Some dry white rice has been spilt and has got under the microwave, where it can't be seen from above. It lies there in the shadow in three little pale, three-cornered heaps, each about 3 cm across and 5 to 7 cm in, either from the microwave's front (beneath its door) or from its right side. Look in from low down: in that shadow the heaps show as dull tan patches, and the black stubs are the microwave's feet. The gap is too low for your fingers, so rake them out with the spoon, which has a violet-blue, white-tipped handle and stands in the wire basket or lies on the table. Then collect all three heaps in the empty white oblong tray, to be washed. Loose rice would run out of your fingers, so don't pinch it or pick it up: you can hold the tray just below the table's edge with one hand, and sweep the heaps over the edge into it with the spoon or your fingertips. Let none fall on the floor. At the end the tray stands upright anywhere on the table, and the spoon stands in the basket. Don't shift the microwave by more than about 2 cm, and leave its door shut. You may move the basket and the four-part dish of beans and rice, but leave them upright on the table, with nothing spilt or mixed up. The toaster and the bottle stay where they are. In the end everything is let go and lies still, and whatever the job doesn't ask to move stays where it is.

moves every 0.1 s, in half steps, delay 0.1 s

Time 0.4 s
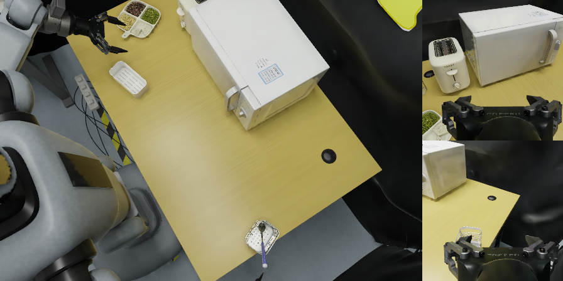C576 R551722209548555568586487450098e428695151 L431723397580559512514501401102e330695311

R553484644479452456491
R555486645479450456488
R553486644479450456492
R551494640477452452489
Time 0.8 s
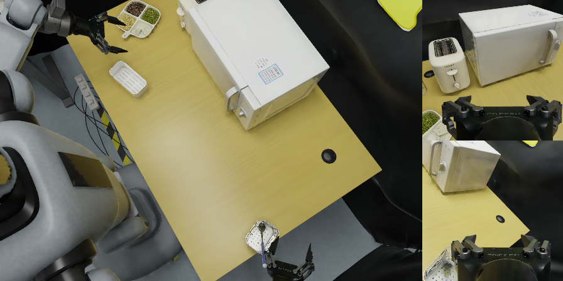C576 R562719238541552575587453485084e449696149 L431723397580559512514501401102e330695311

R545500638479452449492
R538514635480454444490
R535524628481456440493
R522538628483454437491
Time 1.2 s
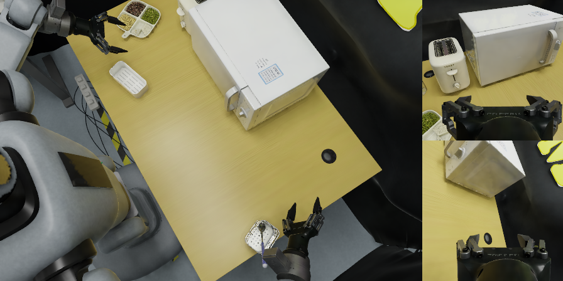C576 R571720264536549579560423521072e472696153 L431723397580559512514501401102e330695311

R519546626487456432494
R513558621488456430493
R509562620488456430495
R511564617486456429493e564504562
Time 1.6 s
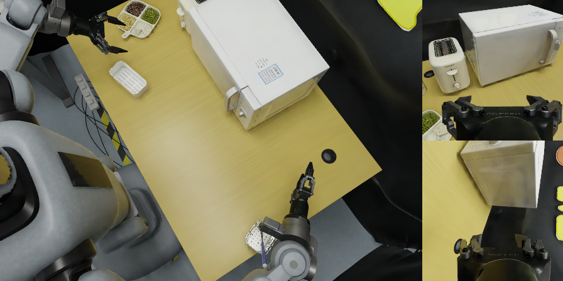C576 R576728289533540585504409542063e483701166 L431723397580559512514501401102e330695311

R510564619488456427495e578490563
R513568614486456426493
R512570615485456428495
R513568611486458429493
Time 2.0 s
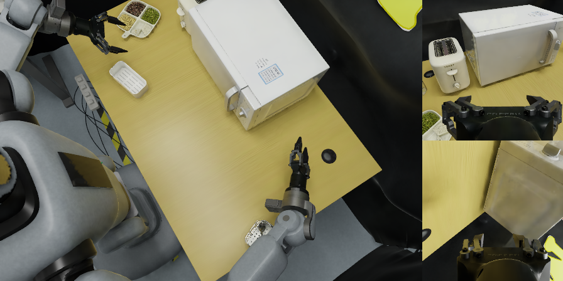C576 R577740312525532591443428540056e496701180 L431723397580559512514501401102e330695311

R517566606488460430495
R512574583487468442494
R507578563489476451500
R500582540492484461500
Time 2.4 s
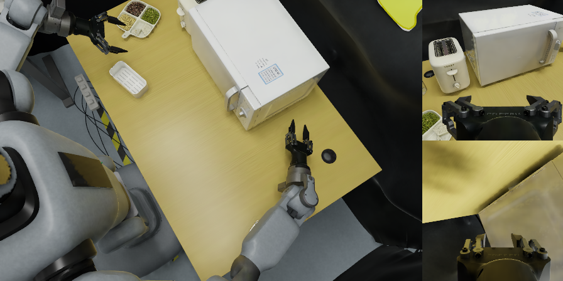C576 R579752332515530594409467524049e507699201 L431723397580559512514501401102e330695311

R492588527492490468500
R494570518493494477500
R495554514495494484500
R500526507497496490500
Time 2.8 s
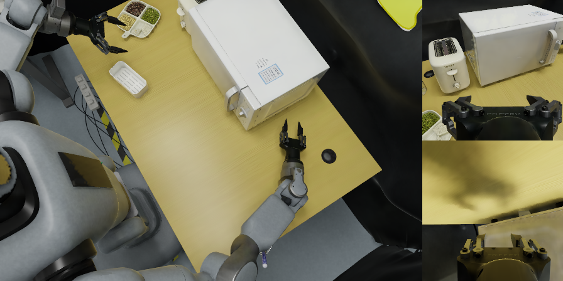C576 R578767338514530594402488518048e508699214 L431723397580559512514501401102e330695311

R503512500
hold
hold
hold
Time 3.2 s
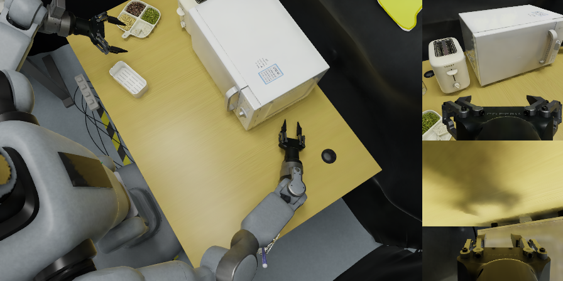C576 R578769338514531594402491517048e508699217 L431723397580559512514501401102e330695310

hold
R501484496501502506500 L511502496509506502500
R503468490502504514500 L522504491519510502500
R507436478505510526500 L550510478536522502491
R506416469506514535500 L570514468552532505491e495496491
R501408450503522542500 L586514457559538505486e494494495
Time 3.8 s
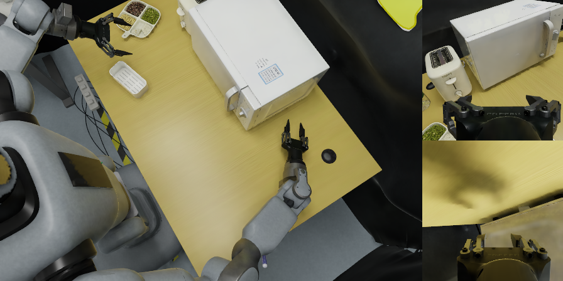C576 R579762335515532593405477523048e508699208 L437725396580558515503521402097e330695309

R493412437496530548500 L585516455562538508491
R480422414487540556500 L587518456562538508488
R474426402482546559500 L585518455562540508492
R472426395481548561500 L580520455562538508489
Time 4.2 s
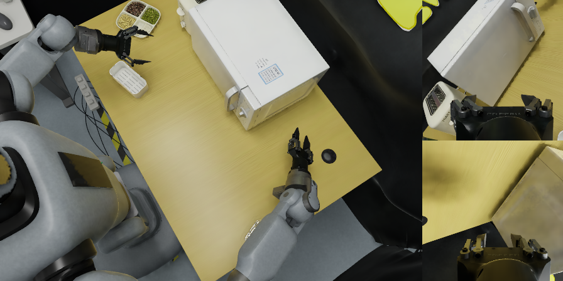C576 R580750321523544587426450545048e505699189 L451729390581555520480558421085e330695309

R475426395481550561500e478496453 L577522459564536506492
R477426389480552563500e506476462 L573528458562536508490
R475430378473554568500 L569530460564534509493
R476424371472558572500 L562536462564532509492
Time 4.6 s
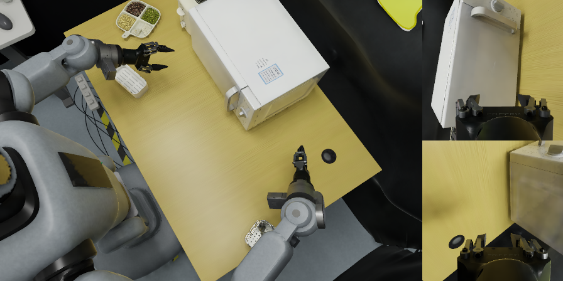C576 R576738298527569568478436574048e500698179 L468734383583550525458586470071e330695312

R472420365471560576500e557436481 L558542461563532510495
R471424364473562575500e559422472 L554546466563530510493
R479434370475558562500 L553548467564528509495
R477462386481556548500 L550552468565528510493
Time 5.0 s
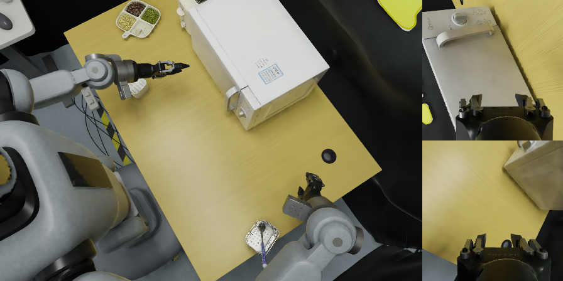C576 R571725274509589545540455580048e508686174 L480741377586542529451584524063e333696317

R476480383480556540500e521376407 L548552467565530510495
R467494382480554533500e495396408 L546552470564528512493
R463502381482554527500 L546556473564526512495
R449514390485554519500 L541560476557524511494
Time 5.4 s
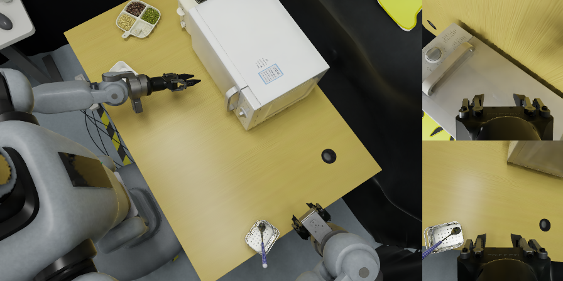C576 R566721254499594534575478562048e512668160 L489748372589534531454561564056e336698325

R440524391485556513500 L533566483549522512500
R436530390484554511500e433414413 L522574491540516513495
R434532392484554511500e433398420 L517576498536512512500
R437534386487548510500 L510568500527510511500
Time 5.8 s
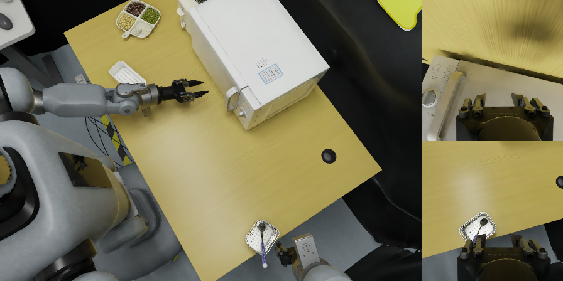C576 R554725230500597525597494523048e499654143 L497761368591530529463526589049e345703331

R458524433492524507500 L504540501511504506500
R484510468494506501500 L499514502
R495500504e500492500
hold
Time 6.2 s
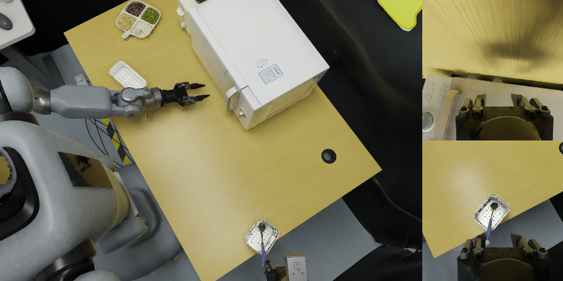C576 R548729219501598520600498507048e492641135 L497768368591531529465517592048e348705332

hold
hold
hold
hold
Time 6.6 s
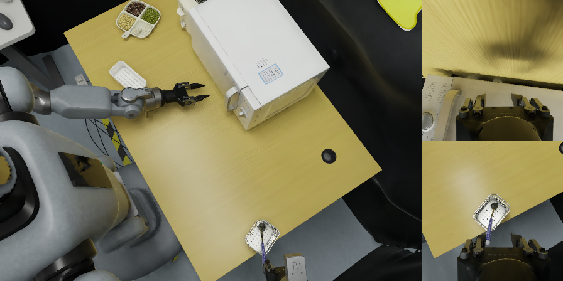C576 R548729219501598520600498507048e491640135 L497768368591531529465517592048e348705332

R495512494502506501500 L498486499494498498500
R490526487503510502500 L493470500486496495500
R482542474502514504493 L484442505473490489500
R478550470504516505493 L477422507463486486500
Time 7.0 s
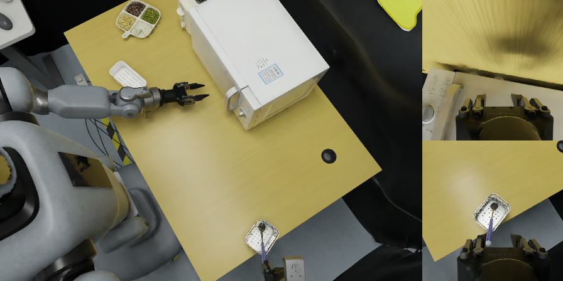C576 R547732218501597522600498502047e490638134 L496764368591531529463526589048e346703331

R479552471502516504492 L465422513453478482500
R481550475502514504500 L454432520446470479500
R486544489502508501500 L438454525439464478500
R494540495 L431462530437460477500
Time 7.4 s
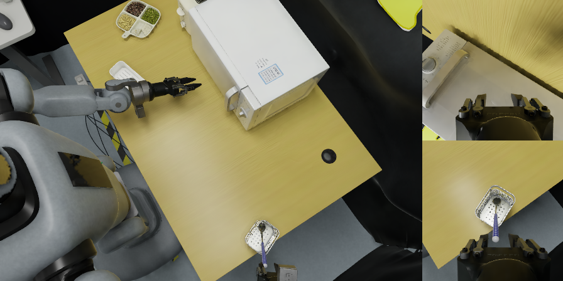C576 R544741214502597525600500492039e488633133 L488752371589531534454561565048e337699324

R496534505 L429468534437458477500
R498532506 L429468534434458477500
R500518503500500503462 L428468535434458477500
R500508500500500503462 L426466537437456477500
